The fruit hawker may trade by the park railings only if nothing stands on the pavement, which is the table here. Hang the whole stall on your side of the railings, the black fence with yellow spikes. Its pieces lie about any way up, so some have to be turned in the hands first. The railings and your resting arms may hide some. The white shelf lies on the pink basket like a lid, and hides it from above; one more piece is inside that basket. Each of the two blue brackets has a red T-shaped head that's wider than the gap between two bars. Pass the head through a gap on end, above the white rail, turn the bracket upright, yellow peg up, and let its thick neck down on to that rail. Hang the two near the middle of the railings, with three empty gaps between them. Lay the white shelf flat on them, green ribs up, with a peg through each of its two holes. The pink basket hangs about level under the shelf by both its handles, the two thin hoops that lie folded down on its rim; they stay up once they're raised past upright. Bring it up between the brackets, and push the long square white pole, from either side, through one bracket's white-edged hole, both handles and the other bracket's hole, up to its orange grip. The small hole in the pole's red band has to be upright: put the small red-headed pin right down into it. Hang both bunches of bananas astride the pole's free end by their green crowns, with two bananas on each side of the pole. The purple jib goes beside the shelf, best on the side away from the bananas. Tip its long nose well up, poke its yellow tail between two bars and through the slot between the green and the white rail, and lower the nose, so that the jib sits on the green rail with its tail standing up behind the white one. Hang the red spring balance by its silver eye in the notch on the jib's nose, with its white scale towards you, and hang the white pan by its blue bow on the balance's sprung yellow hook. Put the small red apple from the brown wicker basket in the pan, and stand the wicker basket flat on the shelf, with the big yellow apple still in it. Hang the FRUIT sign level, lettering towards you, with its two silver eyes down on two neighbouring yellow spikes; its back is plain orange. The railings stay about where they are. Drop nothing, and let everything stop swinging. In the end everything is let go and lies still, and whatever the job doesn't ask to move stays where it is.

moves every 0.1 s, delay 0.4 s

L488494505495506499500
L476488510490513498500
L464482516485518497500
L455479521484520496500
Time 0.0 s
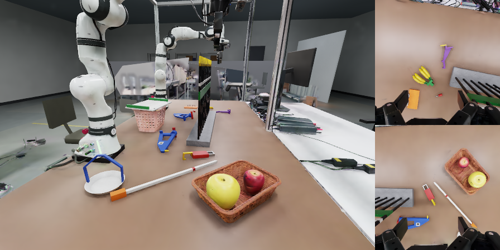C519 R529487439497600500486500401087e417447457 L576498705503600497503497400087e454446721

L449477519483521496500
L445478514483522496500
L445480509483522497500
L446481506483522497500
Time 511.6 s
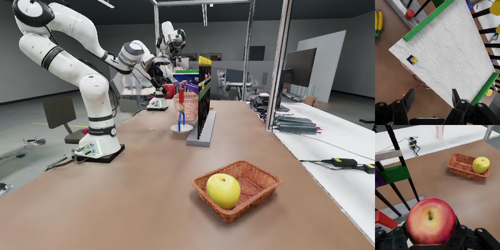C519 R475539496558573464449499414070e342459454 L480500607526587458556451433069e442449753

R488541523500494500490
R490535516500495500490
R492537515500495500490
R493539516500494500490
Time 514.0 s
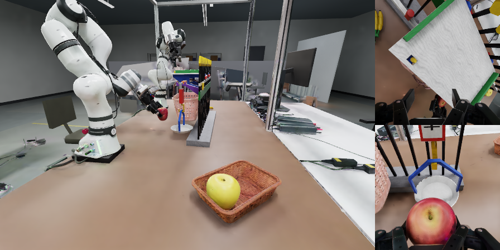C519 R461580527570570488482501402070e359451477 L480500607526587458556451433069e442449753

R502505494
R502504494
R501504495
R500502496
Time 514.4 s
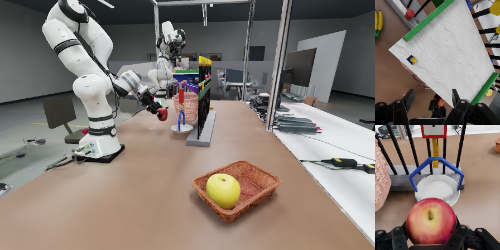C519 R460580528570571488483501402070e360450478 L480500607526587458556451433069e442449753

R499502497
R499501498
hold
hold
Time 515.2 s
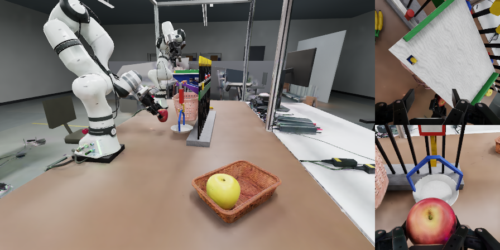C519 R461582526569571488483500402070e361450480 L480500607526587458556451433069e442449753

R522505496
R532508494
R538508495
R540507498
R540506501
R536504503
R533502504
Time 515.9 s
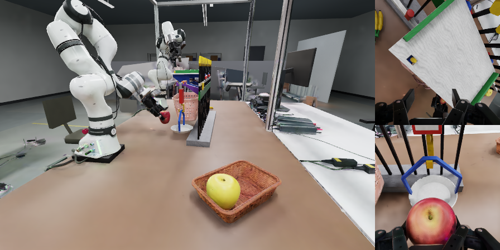C519 R467584523570571487483499401070e364451486 L480500607526587458556451433069e442449753

R530501505
R530500506
R531500505
R532499505501500497490
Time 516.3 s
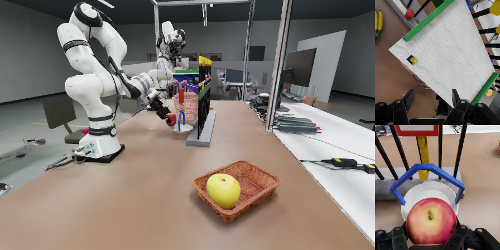C519 R476587520569572487482499402070e371453496 L480500607526587458556451433069e442449753

R528500505501500497490
R524502506501499497490
R519503508500499497490
R516504509500499497490
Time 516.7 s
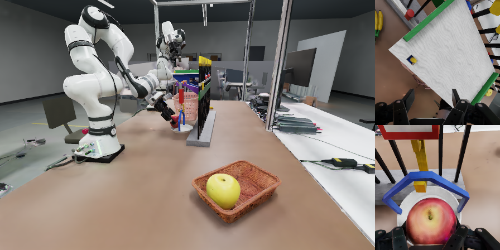C519 R483589519568572487482499402070e377455502 L480500607526587458556451433069e442449753

R513504510500499497490e514503506
R511504510500499497490e518498500
R511503509501499497490
R511502510501499497490
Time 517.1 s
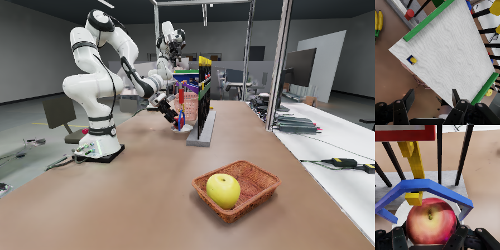C519 R488592518568572486481499402070e381458508 L480500607526587458556451433069e442449753

R510499511502499497490e519491489
R510496511501499497490e515490488
R509493511502499497490
R508492511502499497490
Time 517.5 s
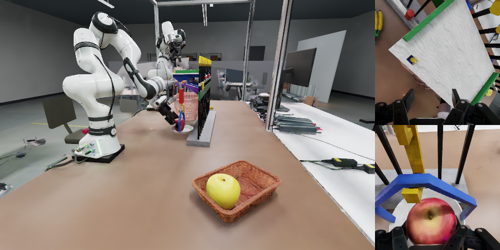C519 R488596518568572486482498402070e384459510 L480500607526587458556451433069e442449753

R508492510501499497518
R508492510501499497518
R507493508501499498518
R505495505501500499511
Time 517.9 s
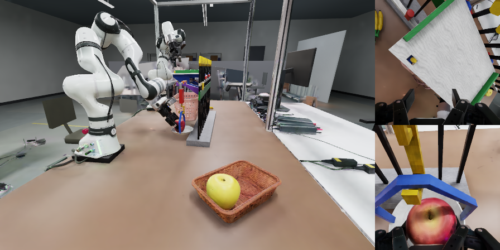C519 R489597518568572486482499402070e387459510 L480500607526587458556451433069e442449753

R502497502
hold
hold
hold
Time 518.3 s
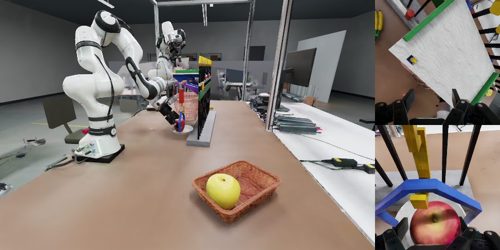C519 R490595520569571488482500402086e388457508 L480500607526587458556451433069e442449753

hold
hold
hold
hold
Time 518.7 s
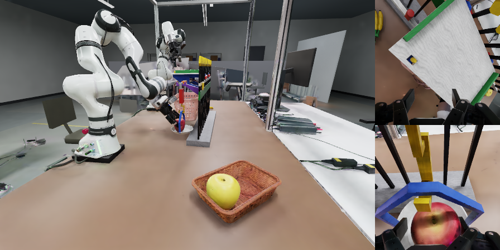C519 R491594521570571488482501402087e388457507 L480500607526587458556451433069e442449753

R495496499
R490491500
R478480502
R467472504e477472445
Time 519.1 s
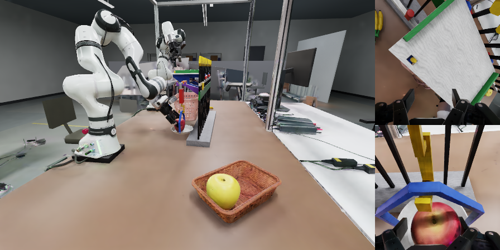C519 R491594521570571488483501402087e388456507 L480500607526587458556451433069e442449753

R457467505e461475440
R450468504
R448468503e440491441
R450463504e434498438
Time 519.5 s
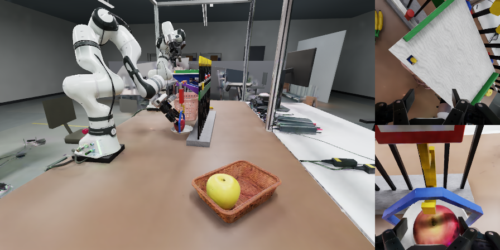C519 R490590522571570487482500402087e385455503 L480500607526587458556451433069e442449753

R464469503e446502453
R479475502500498497500e459504469
R492483499500499496500
R499489497500500496500
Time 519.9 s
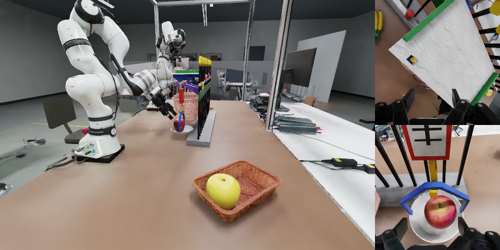C519 R476580524567573487481500402087e372449487 L480500607526587458556451433069e442449753

R502492498
R502493500
R502492501
R501493501
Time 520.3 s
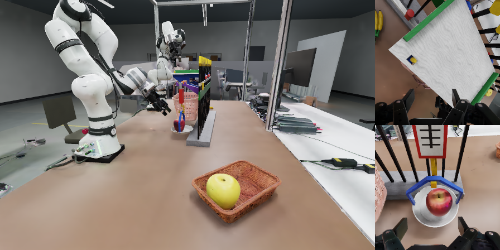C519 R470576524568572487482499402087e364449478 L480500607526587458556451433069e442449753

R500494501
R500496500
hold
hold
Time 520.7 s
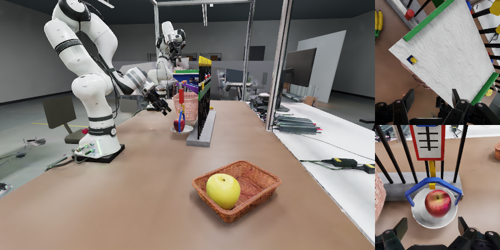C519 R471575524569571487482499402087e363449478 L480500607526587458556451433069e442449753

hold
hold
R499502501
R499502501
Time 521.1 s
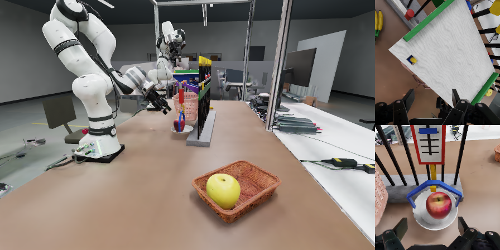C519 R471574524570570487482500402087e361450477 L480500607526587458556451433069e442449753

R499502501
R499502501
R499502501
R499502501
R499502501 L487507502504500500500
R499502501 L473514503508499500500
L461520504511499500500
L467517502509499501500
L470523503510499501500
L474530505512498501500
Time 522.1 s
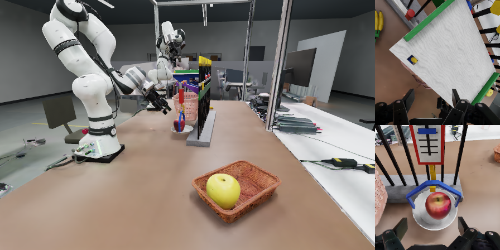C519 R471574524570570487482500402087e361450477 L479501608526588460556453432069e441449752

L472536506514497501500e486490475
L478528504511498501500e488492479
L481532504512498500500
L487536506513497499500
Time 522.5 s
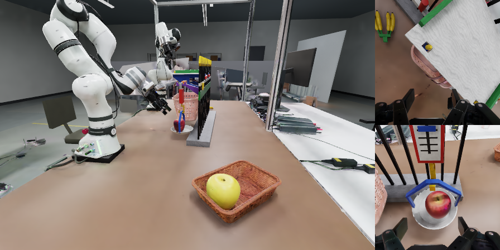C519 R470574524570571487482500402087e362449477 L469507608527591470555460427069e440447748

L487542508514496498500
L490533506511497499500
L491536506511497499476
R502499500 L493539508512497498476
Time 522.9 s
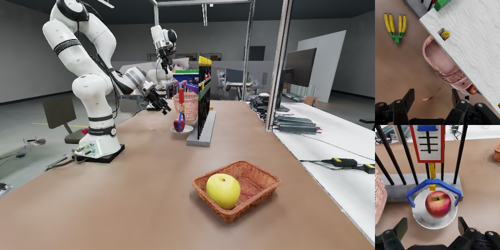C519 R470575524570571487482500402087e362449477 L462517609528594482556468423069e438445741

R502499500 L493544511513496498479
R502499500 L494535509510497498489
R501499501 L495538510511497497500
L497540512512497497500
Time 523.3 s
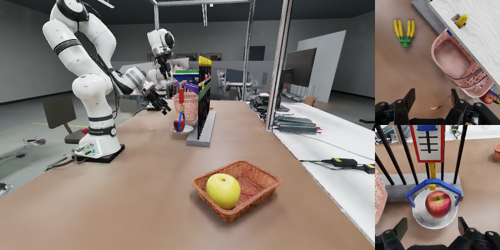C519 R470575524570571487482500402087e362449477 L460528611531595493556476421057e435443733

L499545515513497496500
L499535512510497496500
L501537513510497495500
L503538515510497494500
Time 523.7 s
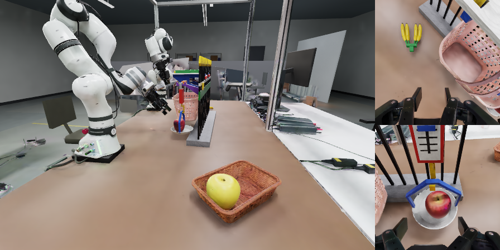C519 R470574524570570487482500402087e362449478 L459538612534594503557482420045e433442725

L506542517512498493500
L506533515509498494500
L507535516509499493500
L509536518510499492500
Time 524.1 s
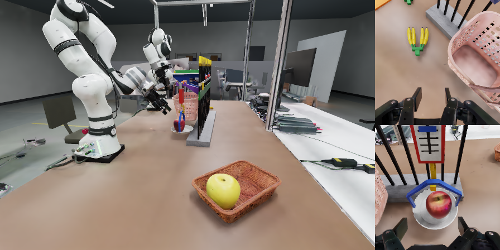C519 R471574524570570487482500402087e362449478 L458551615537591516559490420045e431442715

L510540521511499490500
L508532518509499492500
L509534519509499492500
L510535521509499491500
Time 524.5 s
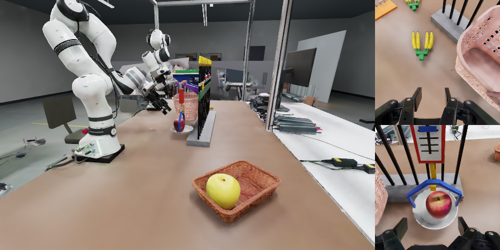C519 R471574524570570487482500402087e362449478 L460561619542587525560495420045e428443705

L512538524509498490500
L510530520507499492500
L509531522508499491500
L510532524508500491500
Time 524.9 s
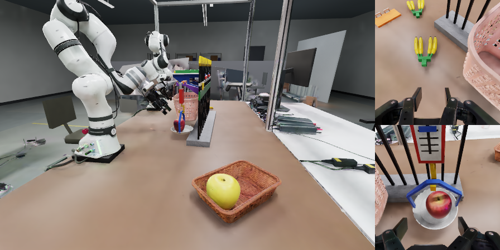C519 R471574524570570487482500402087e362449478 L462571623547582533560498420045e426445697

L511534526508500490500e500515471
L509528523506500492500e501512476
L508525523506499493500
L508520522505499494500
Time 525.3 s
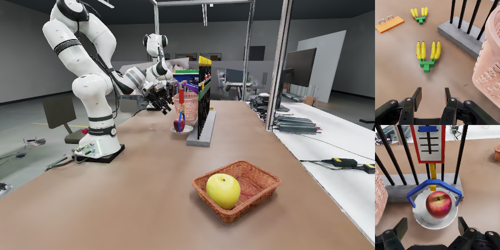C519 R471574524570570487482500402087e362449478 L465582629554573542561500421045e424450687

L508516520504499494500
L507513518503499495500
L506511517503499496500
L505508515503500496500
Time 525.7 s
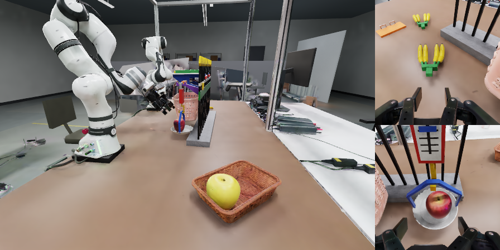C519 R471574524570570487482500402087e362449478 L466591634559566546561501421045e423454679

L505507514502500497500
L504506513502500497500
L504505513502500497500e492503497
L504505513502500497500e490503497
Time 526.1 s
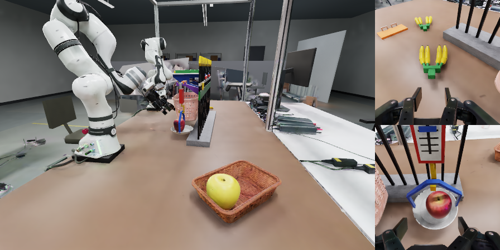C519 R471574524570570487482500402087e362449478 L468595637561563548562501421045e422456676

L503504511
L500503510
L500502509
L500501508
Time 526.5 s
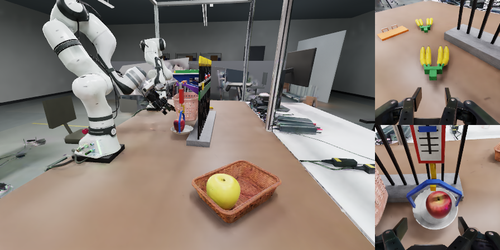C519 R471574524570570487482500402087e362449478 L469597639563560550562501421045e421458673

L501501508
L500501508
L499501507
L498501506
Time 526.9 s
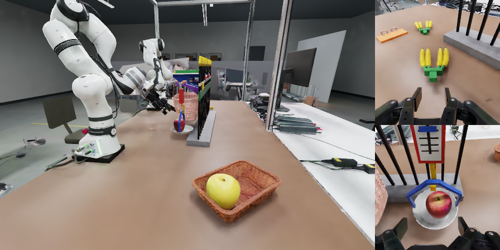C519 R471574524570570487482500402087e362449478 L469597640565558550561501421045e419459672

L497500504
L497499502
L498498501
L498498500
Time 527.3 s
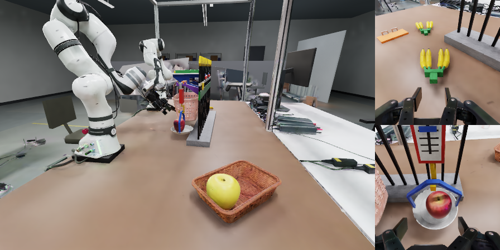C519 R471574524570570487482500402087e362449478 L470598641564557550561501421045e419459672

L499498500
hold
hold
hold
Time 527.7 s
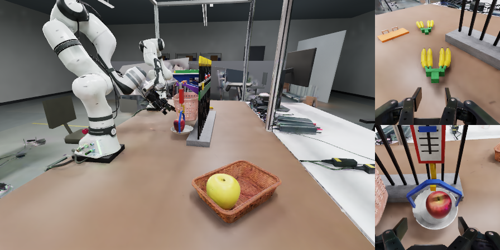C519 R471574524570570487482500402087e362449478 L469598642564558550562500421045e419459673

hold
hold
L510509507
L520517514
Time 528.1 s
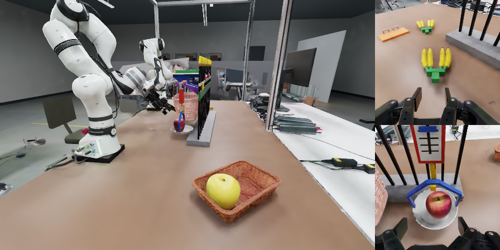C519 R471574524570570487482500402087e362449478 L469597642564559550562500421045e419458673

L527523519
L532526519
L531525516e497515482
L528523513501502497500e494516481
L524519509501502496500
L520516506501503496500
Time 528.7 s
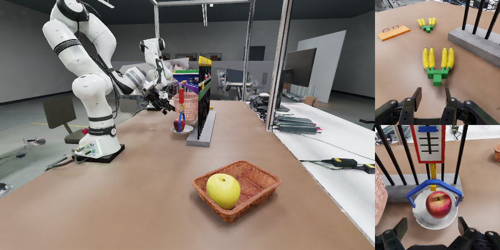C519 R471574524570570487482500402087e362449478 L472601646562560551563501422045e420458673

L515511501501504496500
L511507499501503497500e491510490
L509504497500503497500e491508493
L507503496500503497500
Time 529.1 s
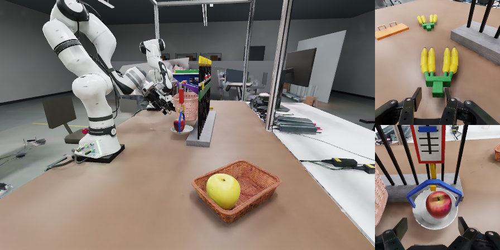C519 R471574524570570487482500402087e362449478 L479607652561560552564502423045e420461670

L505503497501503497460
L505503497501502498460
L505503497501502498460
L506502496500501498467
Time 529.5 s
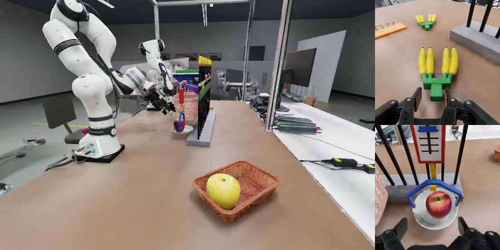C519 R471574524570570487482500402087e362449478 L481608653562560551563501423045e419462668

L505501496500501498477
L503500496500501499478
L502500496500501499478
L501499497500500499479
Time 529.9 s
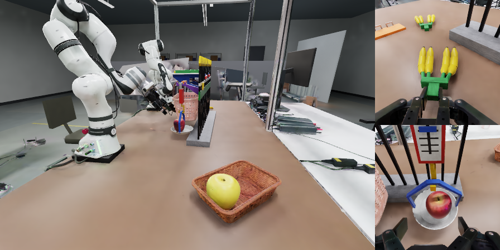C519 R471574524570570487482500402087e362449478 L481609653563559551562501422022e418463667

L501499498
hold
hold
hold
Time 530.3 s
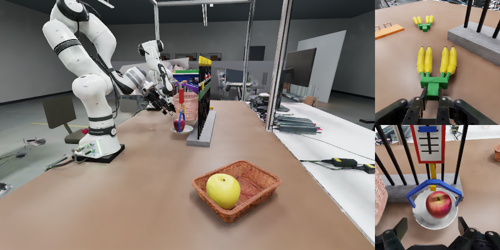C519 R471574524570570487482500402087e362449478 L482609652564558550562500421021e418464667

L499492500
L498486500
L496473499
L494460499
L491447498
L490440499e507462550
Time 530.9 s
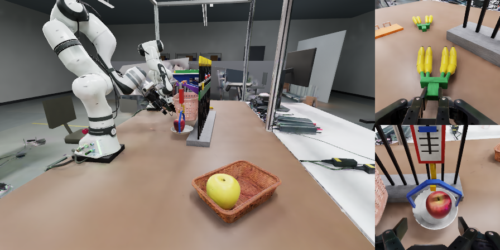C519 R471574524570570487482500402087e362449478 L482609651564558550562500421021e418463667

L491452502501500503490e507469543
L491468508501500504490
L491484513502500505490
L493492516503499504490
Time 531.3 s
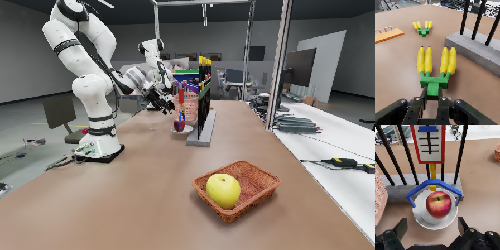C519 R471574524570570487482500402087e362449478 L482602649566556550562497422021e418460671

L494495515503499504490
L494495513503499504490
L494495510502499503490
L495495507501499503490
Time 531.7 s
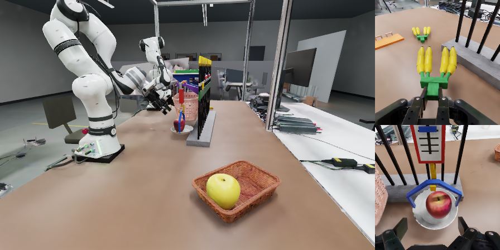C519 R471574524570570487482500402087e362449478 L481593647566557549561496421021e418455678

L496496504
L498498502
hold
hold
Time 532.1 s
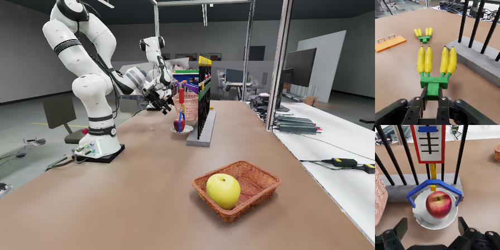C519 R471574524570570487482500402087e362449478 L480592650565557550562500421021e419454679

hold
L501502499
L501502498
L501502498
